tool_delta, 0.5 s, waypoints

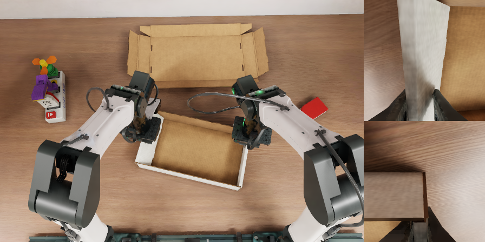R 182 847 250, 3 100 -9, 97 -5 -23, 9. L -114 839 265, 10 99 -5, 96 -11 -24, 25. Camera 886, -1 94 35, 100 1 0

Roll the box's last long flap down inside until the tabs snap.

R500500500500500500491 L498494506513500500475
